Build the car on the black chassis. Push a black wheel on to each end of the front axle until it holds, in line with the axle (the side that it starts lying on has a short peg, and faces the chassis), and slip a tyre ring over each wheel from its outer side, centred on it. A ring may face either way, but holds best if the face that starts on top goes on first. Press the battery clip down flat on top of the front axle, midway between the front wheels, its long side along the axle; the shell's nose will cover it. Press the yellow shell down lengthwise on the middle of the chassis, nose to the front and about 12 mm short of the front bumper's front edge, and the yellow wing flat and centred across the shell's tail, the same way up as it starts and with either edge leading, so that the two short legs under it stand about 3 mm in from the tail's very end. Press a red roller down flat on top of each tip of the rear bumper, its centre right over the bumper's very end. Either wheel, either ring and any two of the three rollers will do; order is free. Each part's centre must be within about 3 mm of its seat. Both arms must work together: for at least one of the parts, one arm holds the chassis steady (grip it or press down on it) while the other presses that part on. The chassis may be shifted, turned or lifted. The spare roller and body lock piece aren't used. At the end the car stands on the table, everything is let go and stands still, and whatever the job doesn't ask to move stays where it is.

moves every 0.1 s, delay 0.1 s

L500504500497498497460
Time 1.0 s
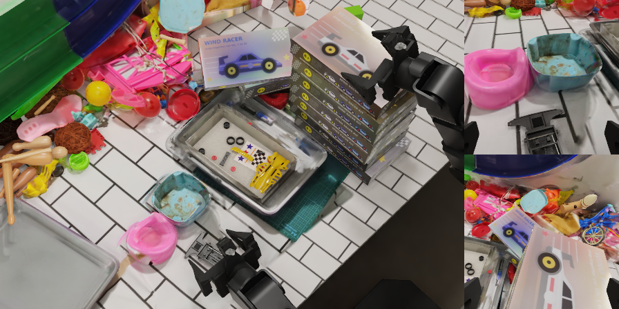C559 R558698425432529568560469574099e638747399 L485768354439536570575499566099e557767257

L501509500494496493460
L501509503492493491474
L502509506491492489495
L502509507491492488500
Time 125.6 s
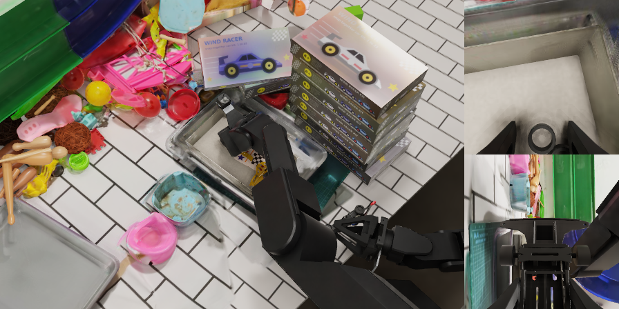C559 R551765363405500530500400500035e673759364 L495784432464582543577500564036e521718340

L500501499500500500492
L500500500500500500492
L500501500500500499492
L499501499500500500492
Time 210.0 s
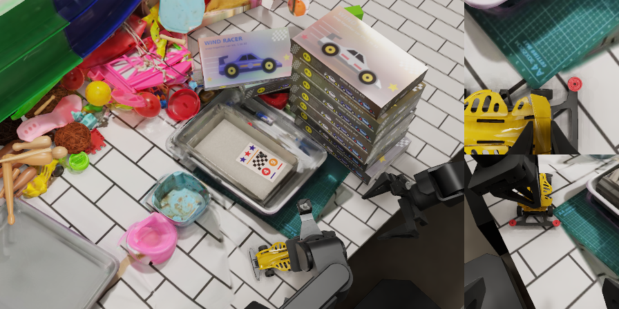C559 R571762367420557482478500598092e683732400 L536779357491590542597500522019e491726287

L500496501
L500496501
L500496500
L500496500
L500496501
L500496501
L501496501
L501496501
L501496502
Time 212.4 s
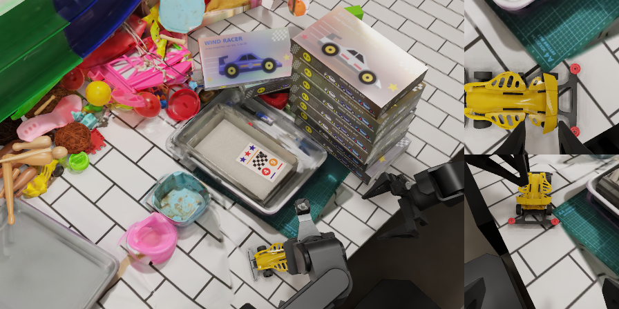C559 R571762367420557482478500598092e683732400 L533768351491591541597500522026e486719283

L495496492
L496498493
L495499492
L498500494
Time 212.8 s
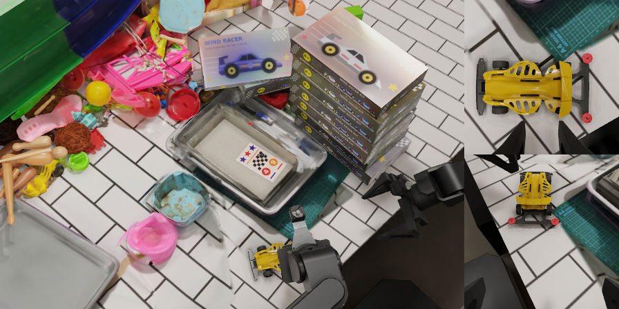C559 R571762367420557482478500598092e683732400 L530766347490590542598501522026e484717278

L498500494
L498501493
L498501492
L500502494e502505491
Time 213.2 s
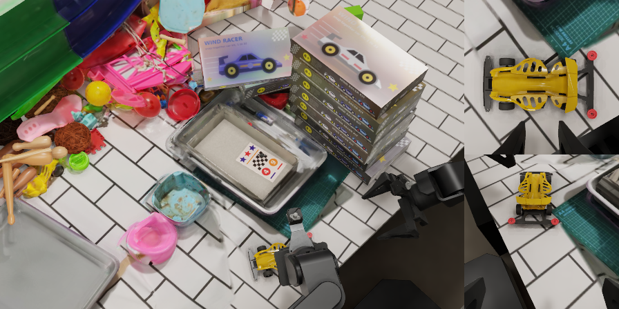C559 R571762367420557482478500598092e683732400 L528765346490590542598501522026e483715275

L503503497e503507494
L503503498
L502503498
L502503499
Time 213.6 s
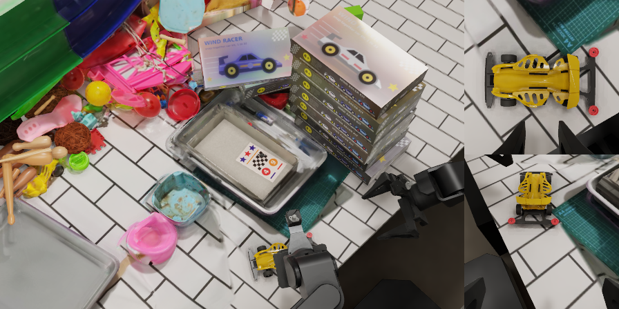C559 R571762367420557482478500598092e683732400 L529765345490590542598500522026e484716273

L501503499
L501502499
hold
hold
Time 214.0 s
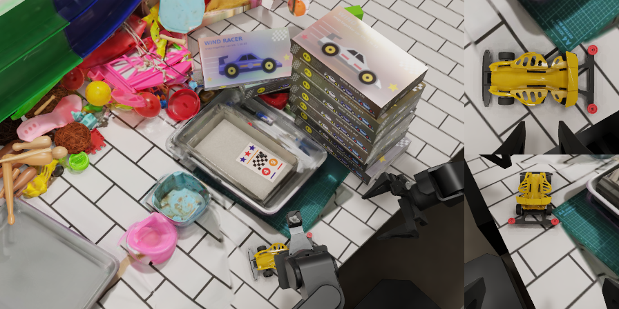C559 R571762367420557482478500598092e683732400 L529766344491590542598500522026e484717273

hold
hold
hold
hold
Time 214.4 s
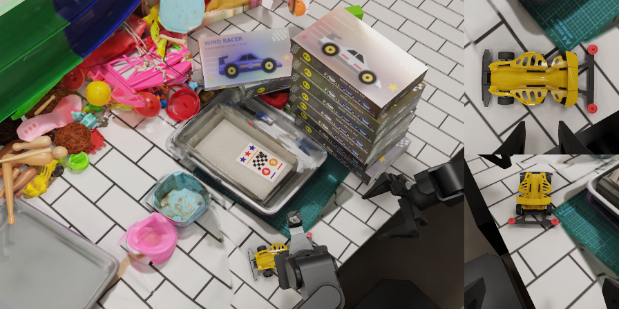C559 R571762367420557482478500598092e683732400 L529766344491590542598500522026e484717273

hold
hold
hold
hold
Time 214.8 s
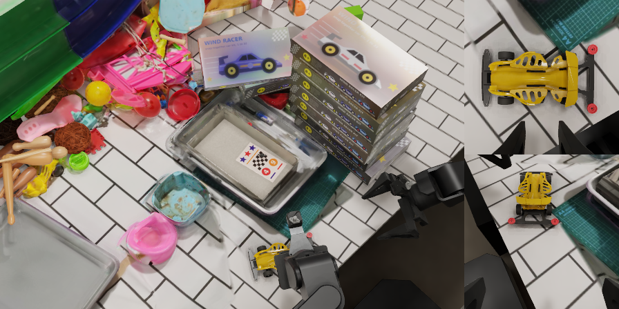C559 R571762367420557482478500598092e683732400 L529766344491590542598500522026e484717273

hold
hold
hold
hold
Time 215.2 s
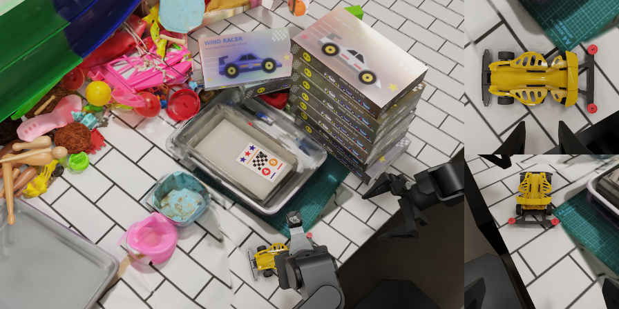C559 R571762367420557482478500598092e683732400 L529766344491590542598500522026e484717273

done
